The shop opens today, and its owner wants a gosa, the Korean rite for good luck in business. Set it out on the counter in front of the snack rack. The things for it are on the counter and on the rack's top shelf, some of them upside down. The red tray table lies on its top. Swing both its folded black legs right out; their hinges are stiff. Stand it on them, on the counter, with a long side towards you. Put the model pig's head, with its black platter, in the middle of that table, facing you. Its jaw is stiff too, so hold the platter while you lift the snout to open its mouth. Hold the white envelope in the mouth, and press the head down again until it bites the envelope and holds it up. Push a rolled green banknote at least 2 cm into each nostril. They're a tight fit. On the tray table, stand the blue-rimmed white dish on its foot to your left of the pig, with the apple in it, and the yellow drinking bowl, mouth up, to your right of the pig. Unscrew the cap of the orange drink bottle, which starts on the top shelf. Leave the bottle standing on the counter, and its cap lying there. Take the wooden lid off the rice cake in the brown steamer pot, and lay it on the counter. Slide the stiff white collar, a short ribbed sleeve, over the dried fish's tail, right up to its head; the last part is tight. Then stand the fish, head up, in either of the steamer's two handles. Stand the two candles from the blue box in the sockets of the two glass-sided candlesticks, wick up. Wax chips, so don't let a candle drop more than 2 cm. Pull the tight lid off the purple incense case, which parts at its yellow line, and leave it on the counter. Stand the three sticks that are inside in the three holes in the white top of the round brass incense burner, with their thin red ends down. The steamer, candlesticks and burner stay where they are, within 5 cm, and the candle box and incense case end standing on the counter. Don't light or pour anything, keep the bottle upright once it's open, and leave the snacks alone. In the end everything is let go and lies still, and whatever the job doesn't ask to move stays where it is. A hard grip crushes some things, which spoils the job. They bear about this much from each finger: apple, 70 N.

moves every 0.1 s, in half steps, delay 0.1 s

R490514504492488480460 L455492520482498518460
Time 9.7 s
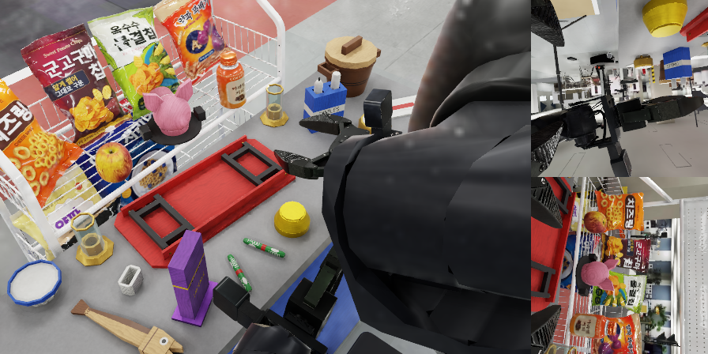C545 R503644422416515552553498585093e639609370 L535653368556501583510401495094e545616268

R479528510483476460460 L407484539463496537460
R479502521489480469460 L397468546473496538460
R482492518493486479460e481516564 L407480528467496532460e373506471
R486504511493488479476e474516562 L398474528467496535476e377506490
R483502514494488480487 L391468529466496537486e376504500
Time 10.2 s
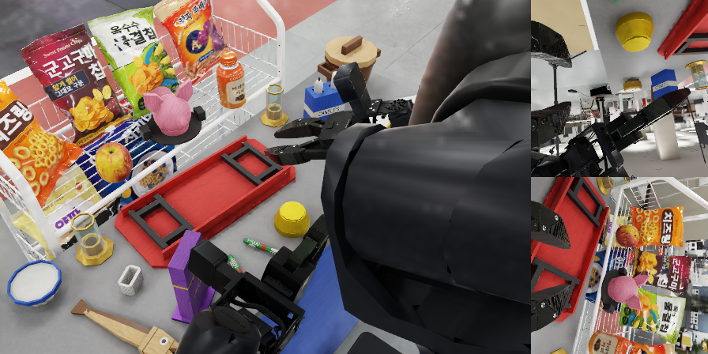C545 R500651423417544535538497593044e635612381 L525653374552526581527405513045e534619269

R477510514486488469495 L363468541456494547494e335492498
R473516521479490456500 L340470549445494555500e298476507
R462500530477504458500 L326486552436494561500e281464532
R460496531477516458500e303516574 L322504550428494563500e285454567
R460494523476528462500e329490577 L325526548426494562500e309450597
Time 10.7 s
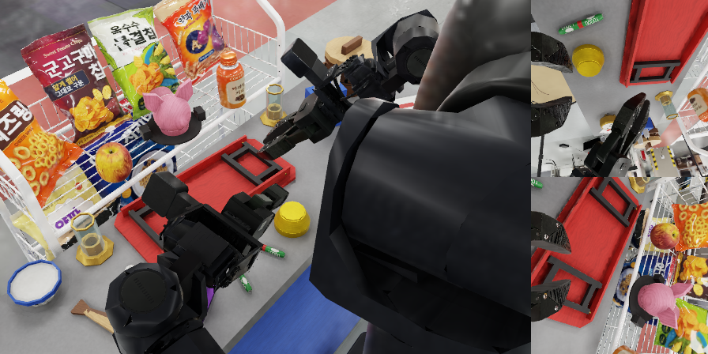C545 R495656425435573521533502594035e609621393 L501650385536559572552423538035e509617272

R476504532476542453500e332478563 L334540546432496562500e343446617
R472500531469552449500e389438658 L354542549445498555500e385448623
R470500530466562443500e412386732 L384540553457498545500
R496546538466568435500e417382712 L397544549462498541500
R534606554468572422500e412400647 L399542549463498540500
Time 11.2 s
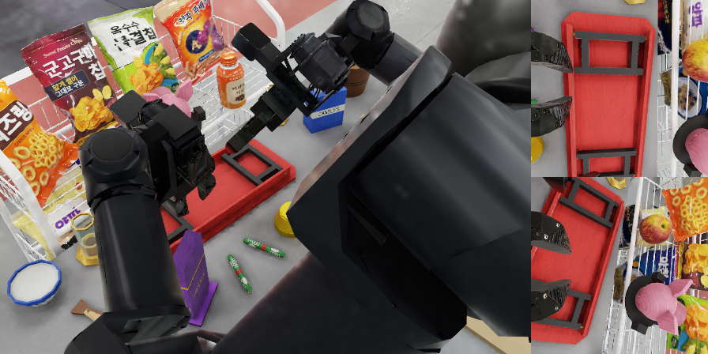C545 R482653423448583519549511586035e590616410 L465663395495595531572481567035e480607297

R556604562482554433500e439432583 L441520531477500523500e472458571
R537550545500522469500e474470531 L486500514494502506500e482476521
R506508511501504496500 L492498500
L496500499
hold
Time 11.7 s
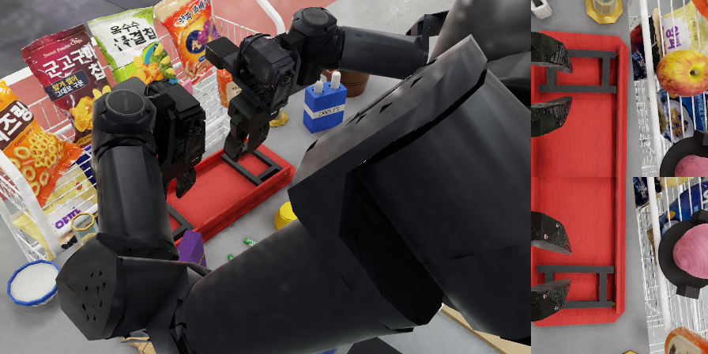C545 R487666430482597519573500569035e580605426 L455666400482597519573500568035e476601310

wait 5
R500522506 L499524504
R499546510 L497546508
R504558510 L499554507
R503558506e493492507 L497552511
R500542503e491490508 L497538508
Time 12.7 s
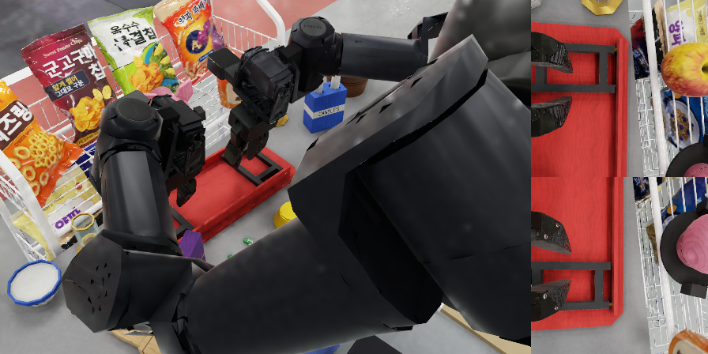C545 R487675432481596519573501568035e581605426 L454675402482597519573500568035e476601312

R500524508 L499522504
R497508506501500499464 L499508504500500500465e492492503
R499502501500500497464 L499502501500500500465e492492500
R499496496499500499474 L497500500500502500474
R503498500500500500489 L496502496499500501489
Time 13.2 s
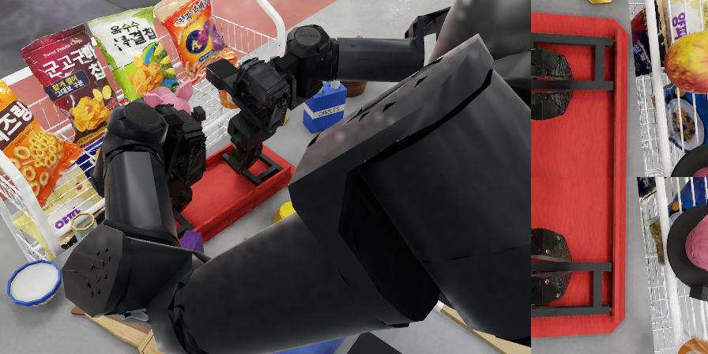C545 R486679433482597519573500568012e579604427 L454679403483597520573499568012e476600313

R501500501500500500489 L496502496499500501489
R501500501500500500489 L496502496499498501489
L496502496
L494502497
L494502497
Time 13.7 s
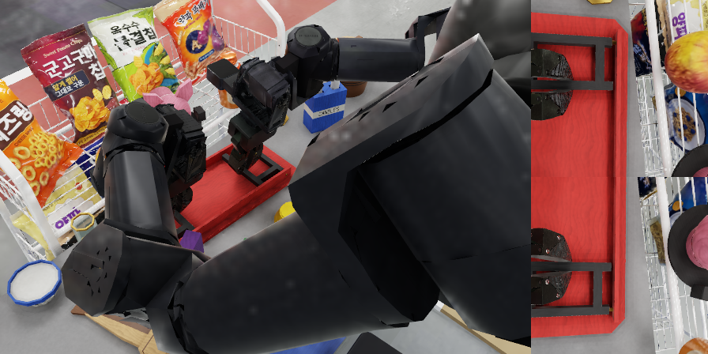C545 R486679433482597518573500568012e581604427 L455679403483597519573499568012e476600313

L497502497
L497502497
L496502499
L496502499
L497502497
L497502497
L496502499
L496500499
L497502497
L496502496
R500494500494500506490 L496496499507500493490
R500488500487500513490 L496490499514500486490
R500484500480500523490 L496484496520498480490
R501482501476500527490 L496480496523498475490
R503482503476502527490 L494478497526500472490
R503482503476502527490 L493478496526500472490
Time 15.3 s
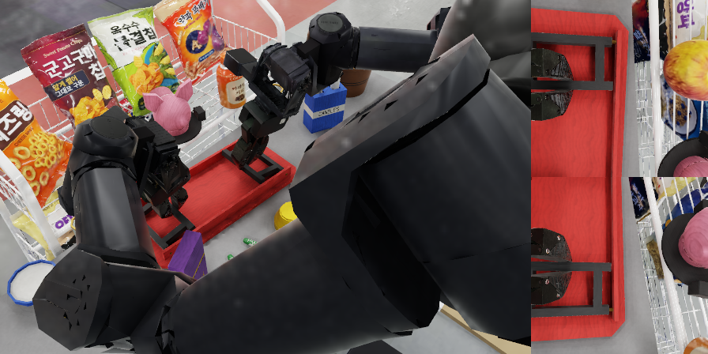C545 R487675433466594503571524567012e590603431 L455676403499594535571476566012e472599306

R504480504474500528490 L492480491524498473490
R506480506474500528490 L492480494524498473490
R507484507476502524490 L490480493523500475490
R506486506477502523490 L490482493523500477490
R504490507480500520490 L490486493518498482490
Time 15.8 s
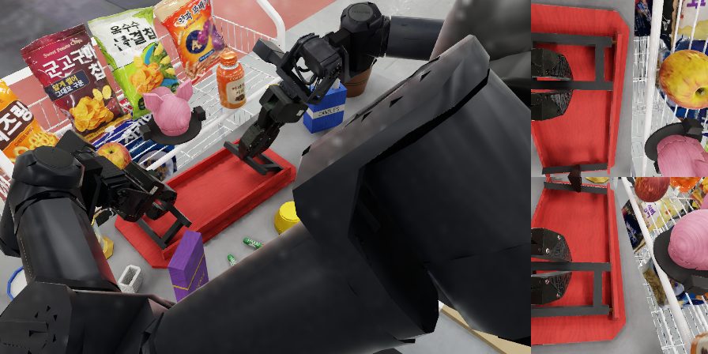C545 R488670434444581483561554558012e602601434 L453671402521581555562445557013e469596298

R504492507484500516490 L492490494513498484490
R499506504501502499519 L496502501500500500518
R493518501516502484519 L499514507486500517518
R489522500523500477515 L500520511479500524515
R487522493523500475506 L510518513476500524506
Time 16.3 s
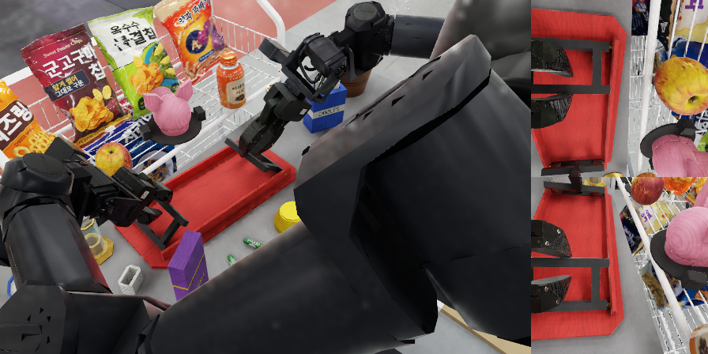C545 R488671435444581484562554557026e603601434 L451672402520581555562446557026e468595298

R493514496523500475500 L507512504477502523500
R501508499523498477500 L503506497480502523500
R508500506517498483500 L494498492483502520500e511510514
R514496509514498486500 L489496486486502514500e508506511
R514494514509500492500 L484492484493500507500
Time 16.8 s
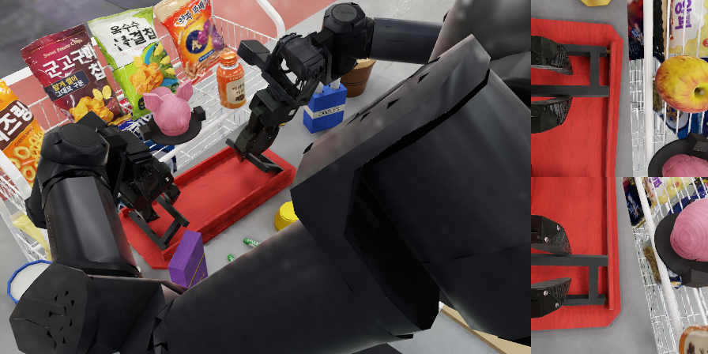C545 R489673436462592499570529565031e595602433 L451674401503592538571471565030e471598303

R510492518 L479488484
R516492524 L475488483
R517492528 L470490482
R518494530 L469490480
R520498528 L469490480
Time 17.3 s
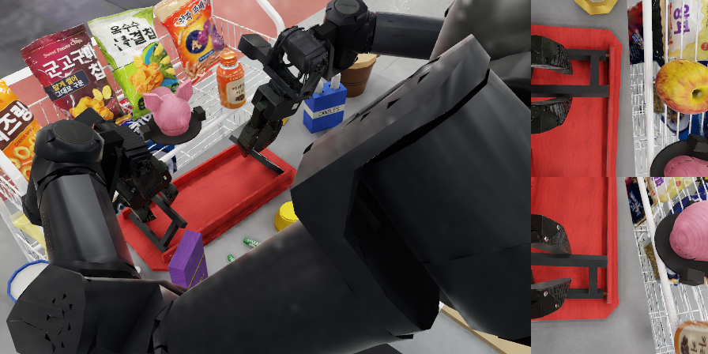C545 R491670437463593500569528567032e596601434 L450671399503593537571472564031e470597303

R521500530 L468492479
R521500530 L466494477
R523502531 L465496473497496503500
R524504533 L463498472496496504500
R525506531503504497500 L462500470496496504500
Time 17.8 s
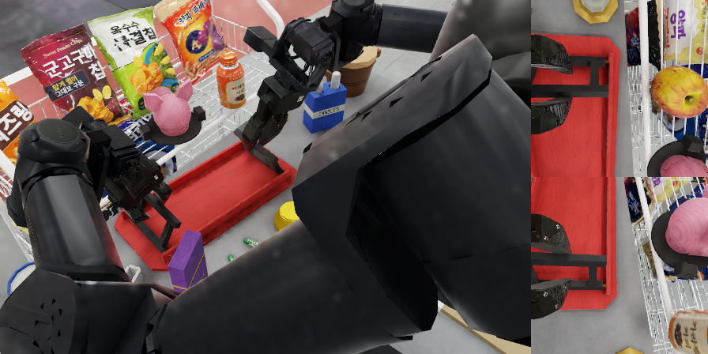C545 R493668440462593500569528567032e599599436 L448669397504592538571471564032e469596301

R527508533504504496500 L460504469496496504500
R527510533504504496500 L459506467494496506500
R527512530 L460508466494496506500
R525512526 L459512465494496506500
R525512523 L458514463494496506500
